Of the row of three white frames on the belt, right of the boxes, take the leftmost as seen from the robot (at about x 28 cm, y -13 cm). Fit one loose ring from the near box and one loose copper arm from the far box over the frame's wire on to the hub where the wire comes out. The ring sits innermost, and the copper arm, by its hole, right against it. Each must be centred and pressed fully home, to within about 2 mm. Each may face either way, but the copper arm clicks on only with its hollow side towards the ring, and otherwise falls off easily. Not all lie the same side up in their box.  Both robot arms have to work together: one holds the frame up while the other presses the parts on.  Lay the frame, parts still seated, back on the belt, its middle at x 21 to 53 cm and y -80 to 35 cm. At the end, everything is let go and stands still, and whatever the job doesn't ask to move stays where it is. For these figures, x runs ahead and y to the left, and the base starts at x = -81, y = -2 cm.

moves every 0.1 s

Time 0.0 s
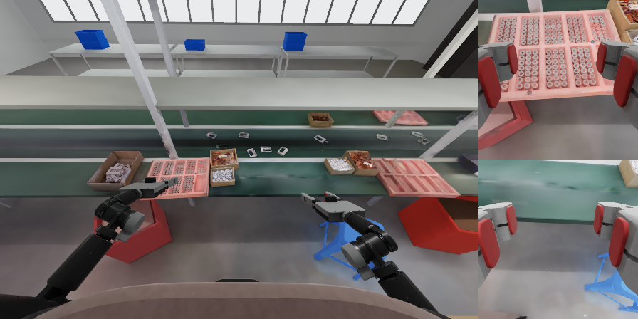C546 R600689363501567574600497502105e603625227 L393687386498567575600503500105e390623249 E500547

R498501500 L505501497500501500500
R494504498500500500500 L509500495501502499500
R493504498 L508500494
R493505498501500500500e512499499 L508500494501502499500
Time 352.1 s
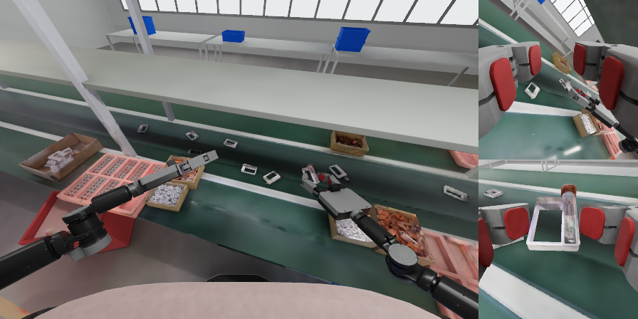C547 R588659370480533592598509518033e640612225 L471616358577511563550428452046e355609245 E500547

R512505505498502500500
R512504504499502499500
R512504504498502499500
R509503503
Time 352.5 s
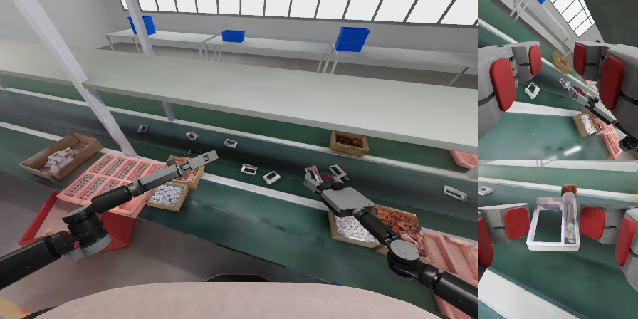C547 R593661371482536592598509515033e642610227 L471616358577511563550428452046e355609245 E500547

R509503503499502499500
R512504504499503499500
R512504504498502500500
R512504505498502499500
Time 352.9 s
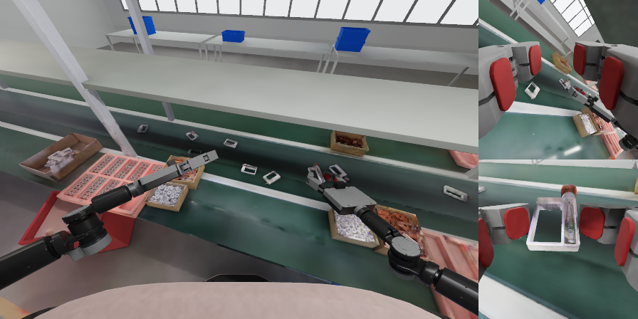C547 R597662373486538591599508512033e643609229 L471616358577511563550428452046e355609245 E500547

R512504505498502499500
R508503503
R508503503499502499500
R511505504499503499500
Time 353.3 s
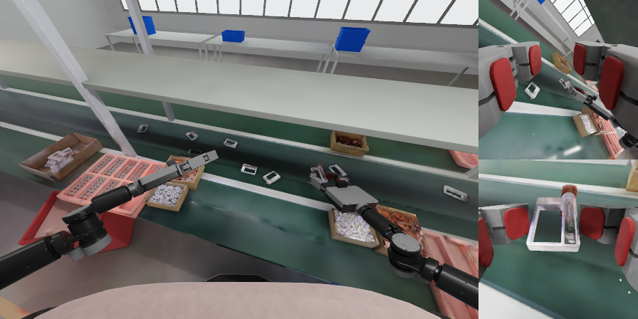C547 R602664375489540591599507509033e645607232 L471616358577511563550428452046e355609245 E500547

R511504504499502499500
R510504503498502499500e506494509
R508503503e505494509
R506503503499501499500
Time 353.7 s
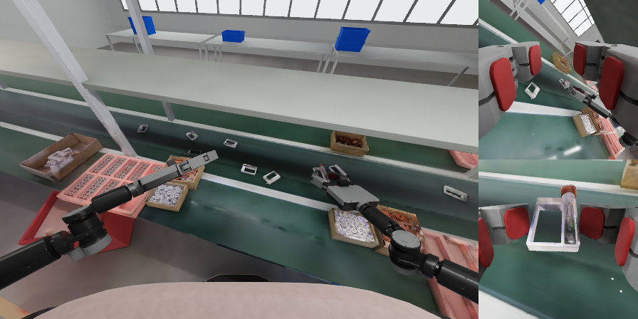C547 R606665376492542590600506506033e646606234 L471616358577511563550428452046e355609245 E500547

R507504503498502499500
R505504502
R504504502499502500500
R505504502
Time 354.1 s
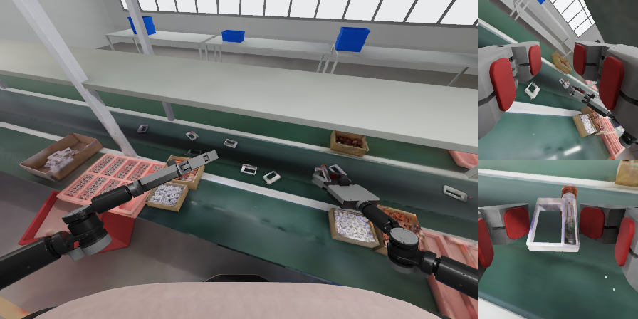C547 R608667377495544589600506503033e647605237 L471616358577511563550428452046e355609245 E500547

R504503502499501499500
R504503501
R503502501499501500500
R503503501
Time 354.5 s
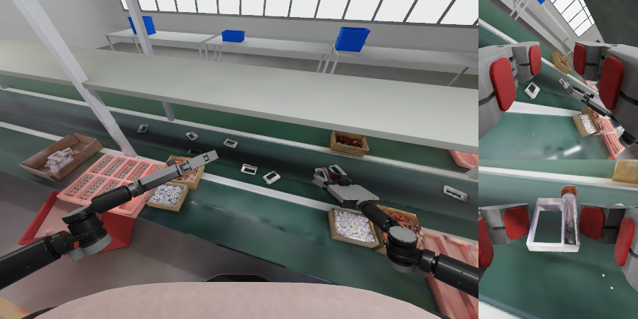C547 R610668377496546589600505501033e647604238 L471616358577511563550428452046e355609245 E500547

R502502501
R501502501500501499500
R501503501499501499500
R500503500
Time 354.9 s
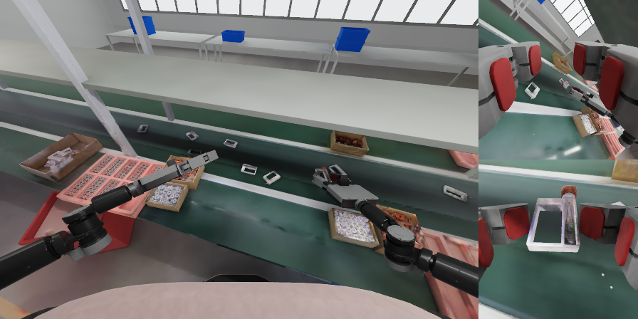C547 R610669378497547588600505500033e646605239 L471616358577511563550428452046e355609245 E500547

R501502500500501500500
R501502500
R500502501499501500500
R501503501
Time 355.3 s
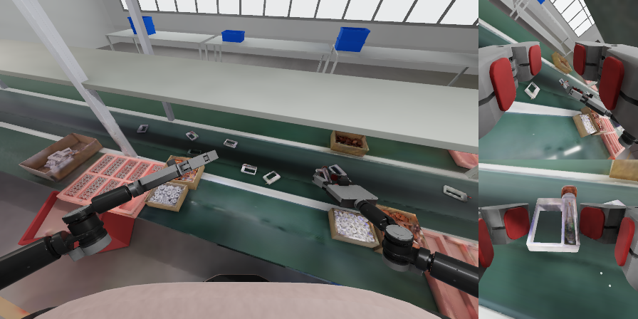C547 R611670378499547588600504499033e646605240 L471616358577511563550428452046e355609245 E500547

R501503501
R501502501499501500500
R500502500
R499502500
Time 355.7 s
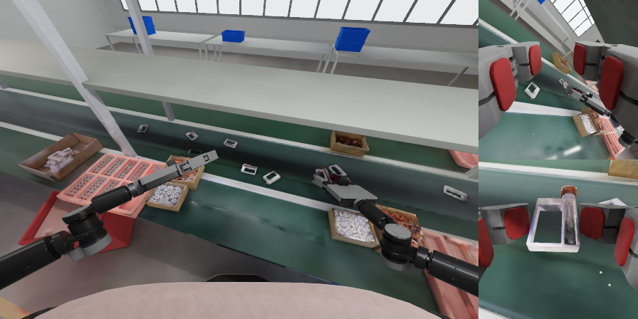C547 R611671378500548588600504498033e646605241 L471616358577511563550428452046e355609245 E500547

R500503500500501499500
R500502500
hold
hold
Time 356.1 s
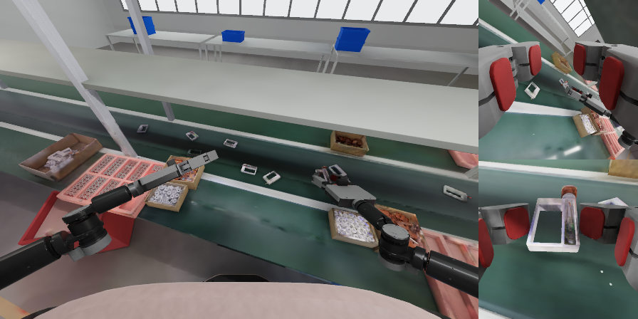C547 R611671378501548588600503497033e645606241 L471616358577511563550428452046e355609245 E500547

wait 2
R500502500
R499504500
R498507501501499500500
R497510501502499500500
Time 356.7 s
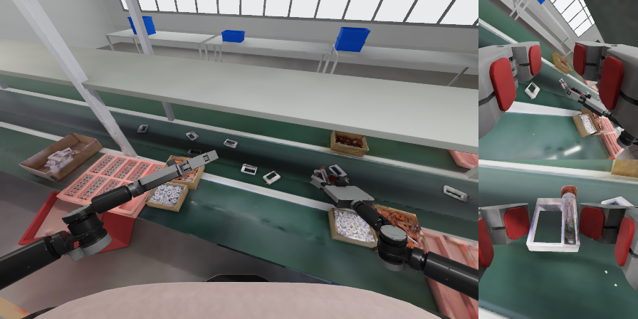C547 R610673378500547588600503498033e644607240 L471616358577511563550428452046e355609245 E500547

R495510500502499500500
R492509500502499500500
R490507500
R488506500
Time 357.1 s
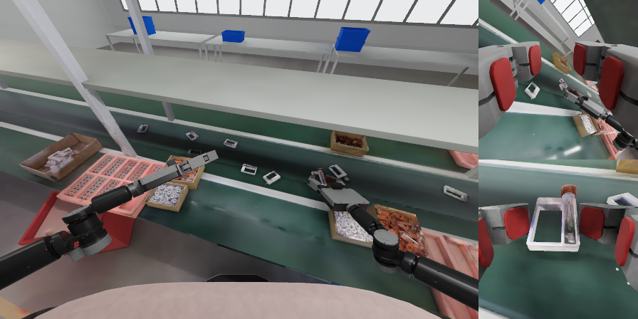C547 R607677378499545589600503499033e639611238 L471616358577511563550428452046e355609245 E500547

R491503501
R490503501
R488504500
R490503500
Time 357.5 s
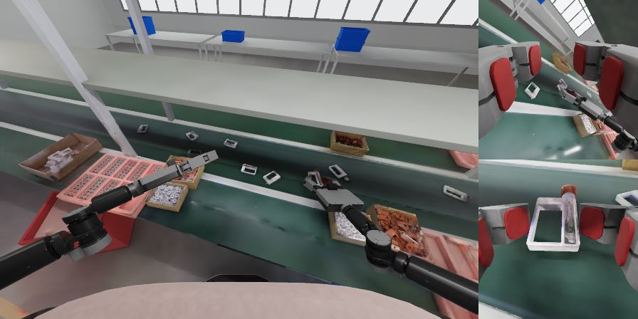C547 R602678378499545589600504499033e636614239 L471616358577511563550428452046e355609245 E500547

R490503500
R488504501
R490503501
R490503500
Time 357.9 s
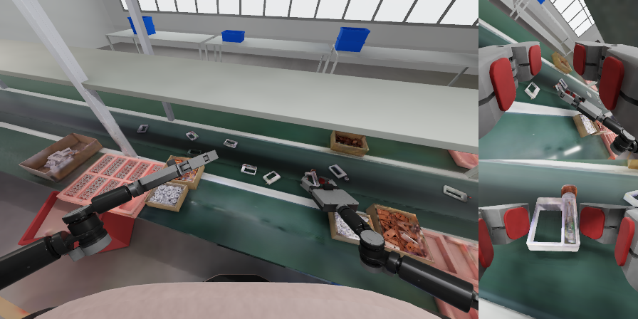C547 R598679379499545589600503499033e633615240 L471616358577511563550428452046e355609245 E500547

R488504500
R490503501
R491502501
R490503500
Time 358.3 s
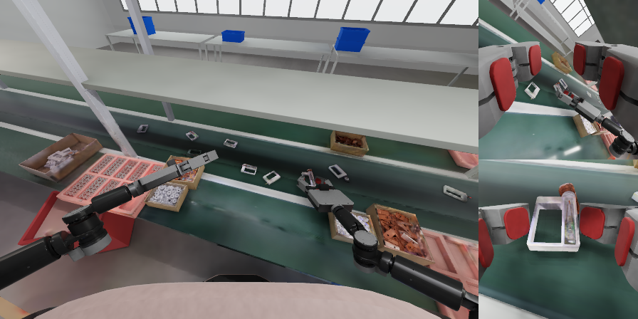C547 R594680379499545589600503499033e630617241 L471616358577511563550428452046e355609245 E500547

R490504500
R494502500
R495502500
R493503501
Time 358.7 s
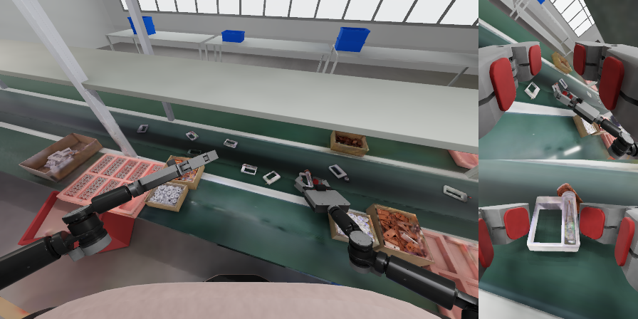C547 R591681379499545589600503499033e628618242 L471616358577511563550428452046e355609245 E500547

R492503501
R493502500
R496501500
R496501500
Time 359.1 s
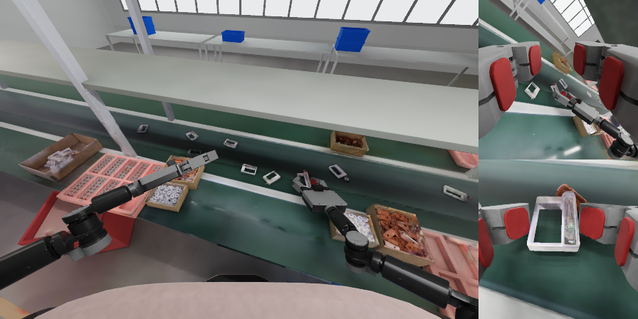C547 R589682379499545589600504499033e626619242 L471616358577511563550428452046e355609245 E500547

R496502500
R496502500
R496502500
R496502500
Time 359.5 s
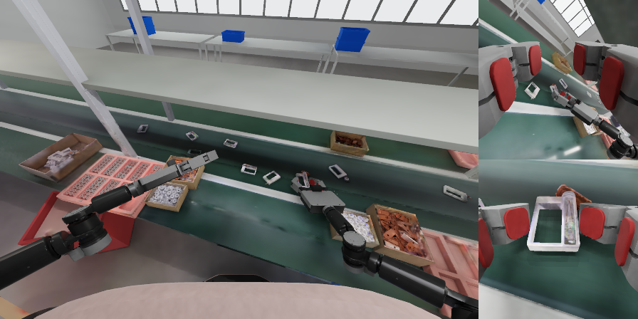C547 R587683379499545589600503499033e625620243 L471616358577511563550428452046e355609245 E500547

R496502501
R498501501
R498501500
R498501500
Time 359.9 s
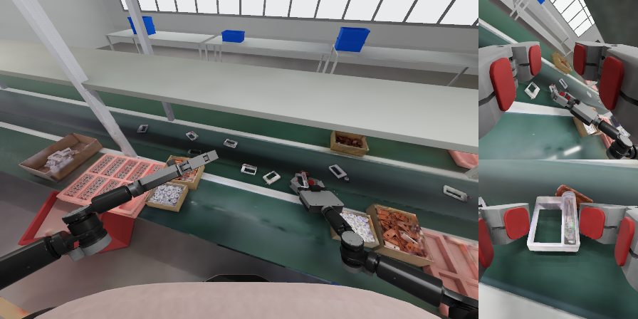C547 R586683379499545589600503499033e624620243 L471616358577511563550428452046e355609245 E500547

R498501500
R497501500
R497501500
R497501500
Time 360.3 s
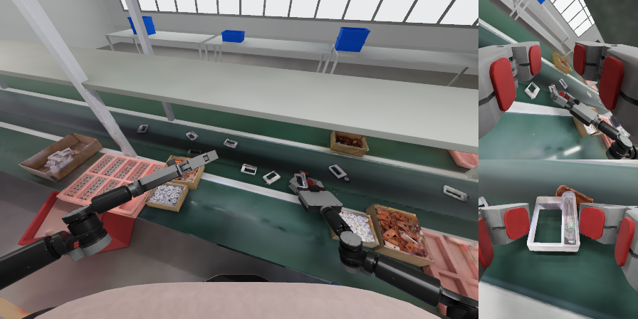C547 R585683379499545589600503499033e623620243 L471616358577511563550428452046e355609245 E500547

R498502500
R498502500e501499504
Re502499504
R498501500
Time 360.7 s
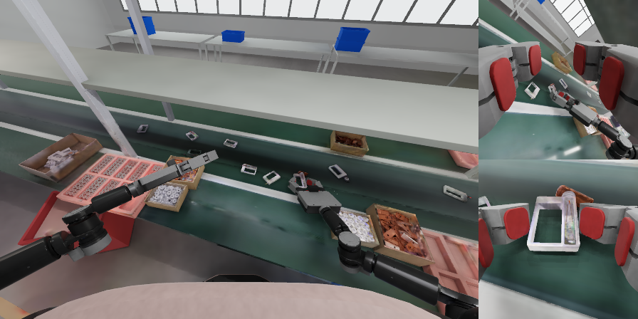C547 R584684379499545589600503499033e623620244 L471616358577511563550428452046e355609245 E500547

R498501501
R498501501
R498501500
hold
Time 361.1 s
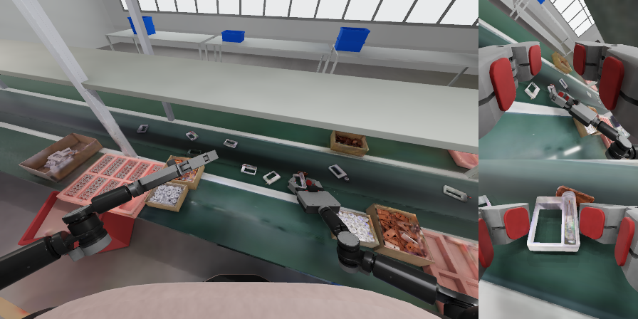C547 R583684379499545589600503499033e623620244 L471616358577511563550428452046e355609245 E500547

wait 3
R500501500
R500502500
R500503500
R499503500
R500503500
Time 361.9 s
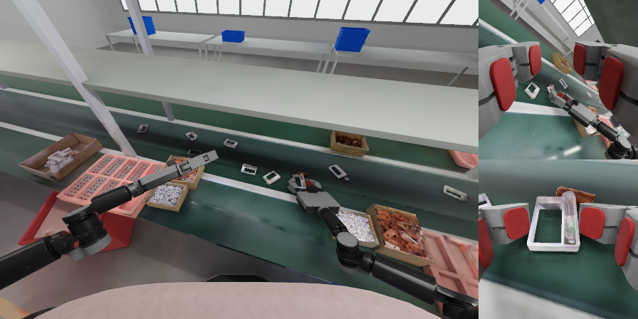C547 R583685379499546589600503499033e622620244 L471616358577511563550428452046e355609245 E500547

R500503500
R500503500
R500502500
R500502500
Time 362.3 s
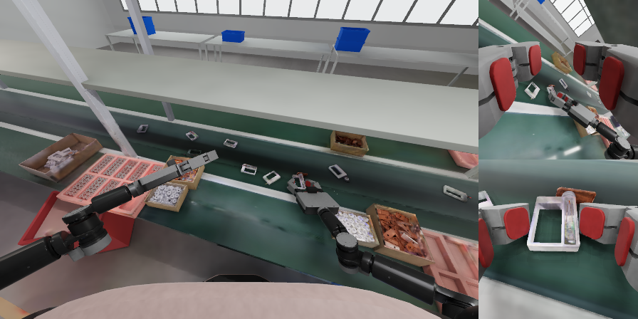C547 R583686379499546589600503499033e622621244 L471616358577511563550428452046e355609245 E500547

R500503500
R500502500
R500502500
R500503500
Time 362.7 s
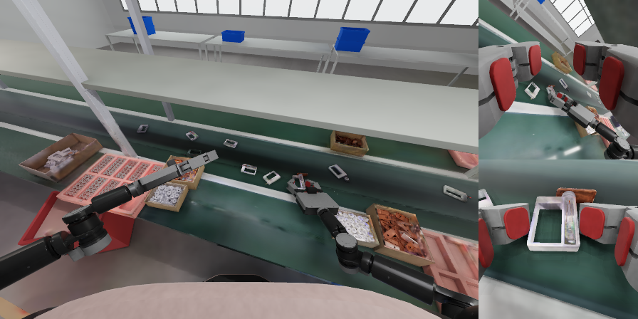C547 R583687379499546589600503499033e622621244 L471616358577511563550428452046e355609245 E500547

R500502500
R500502500
R500503500
R500500500
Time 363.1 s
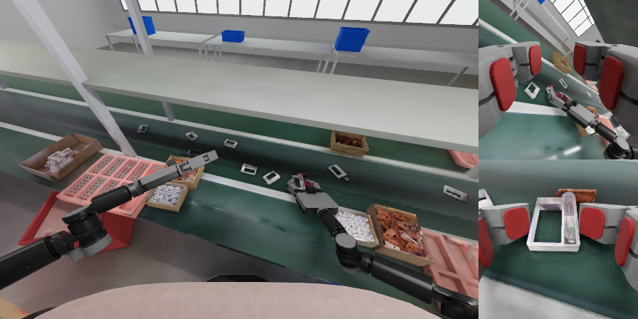C547 R582687379499545589600503499033e621621245 L471616358577511563550428452046e355609245 E500547

R500500500
hold
hold
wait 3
R500497499500500500515
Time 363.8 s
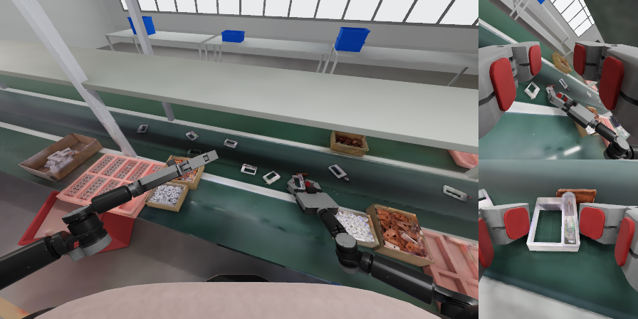C547 R582686379499545589600503499033e622621244 L471616358577511563550428452046e355609245 E500547

R500494498500500500515
R500495497500500500530
R500497497500500500523
R499498497500500500529
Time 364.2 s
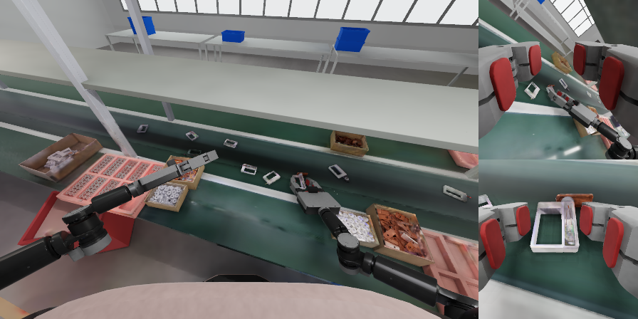C547 R583684378500545589600504499071e623620243 L471616358577511563550428452046e355609245 E500547

R499498498500500500522
R500496499500499500507
R500494499500498500500
R500485494500496500500
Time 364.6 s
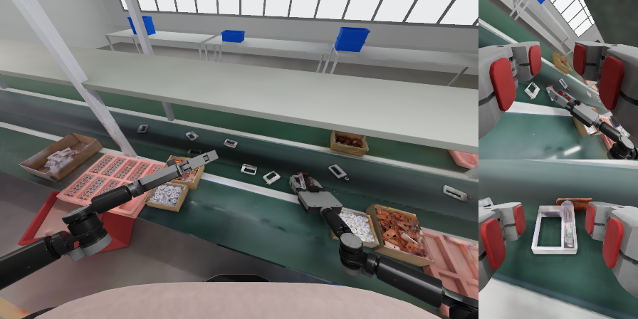C547 R583681377498545589600504501086e626619242 L471616358577511563550428452046e355609245 E500547

R501478490500494500500
R501472485500495500500
R501468480500495499500
R500483487500497500500
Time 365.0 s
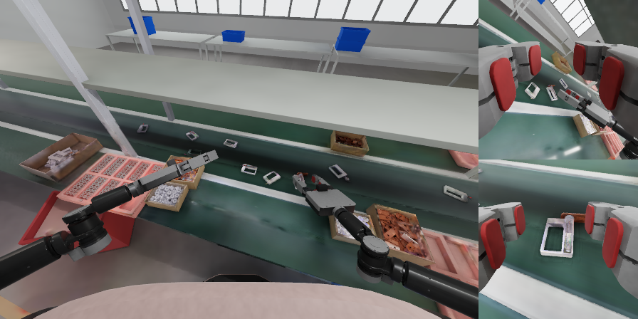C547 R583669371491545589600503508086e636614239 L471616358577511563550428452046e355609245 E500547

R501498497
hold
hold
hold
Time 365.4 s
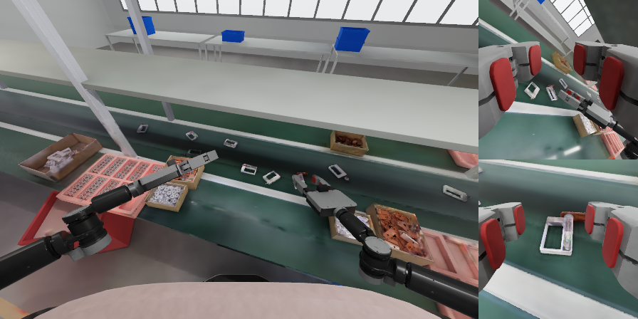C547 R583669370491545589600503509086e637614239 L471616358577511563550428452046e355609245 E500547

hold
hold
hold
hold
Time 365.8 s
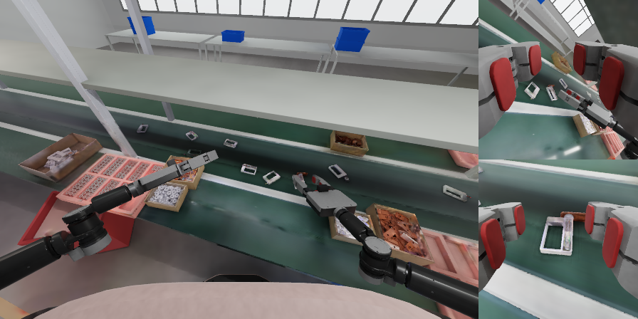C547 R583669370491545589600503509086e637614239 L471616358577511563550428452046e355609245 E500547

hold
hold
hold
hold
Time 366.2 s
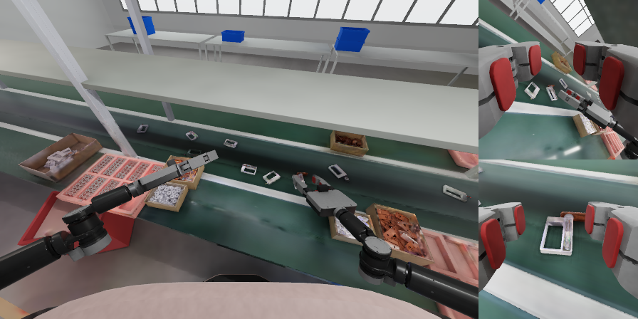C547 R583669370491545589600503509086e637614239 L471616358577511563550428452046e355609245 E500547

hold
hold
hold
hold
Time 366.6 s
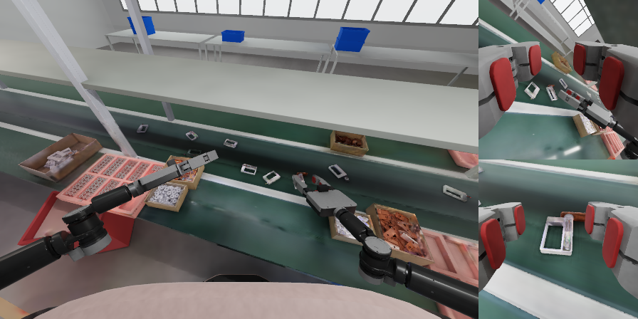C547 R583669370491545589600503509086e637614239 L471616358577511563550428452046e355609245 E500547

done
